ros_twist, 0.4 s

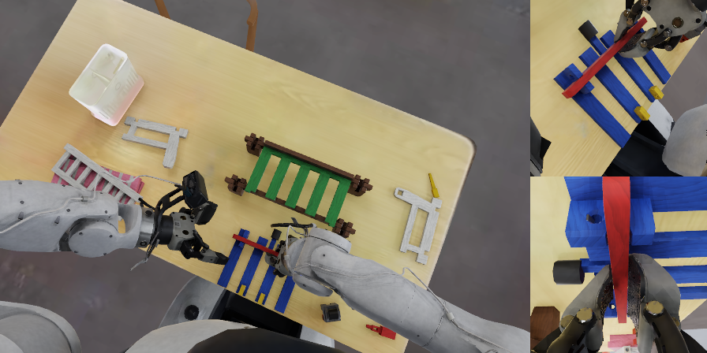R 241 25 29, -3 27 -96, -100 0 3, 10. L 227 149 139, 30 -81 -50, -61 -56 56, 119. Camera 204 42 920, 22 9 -97, 39 -92 0

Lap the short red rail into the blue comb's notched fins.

right_twist: {linear: {x: 0.001, y: -0.001, z: -0.001}, angular: {x: 0.00, y: 0.00, z: 0.00}}
right_gripper: {position: 0.023}
left_twist: {linear: {x: 0.000, y: 0.000, z: 0.000}, angular: {x: 0.00, y: 0.00, z: 0.00}}
left_gripper: {position: 0.120}
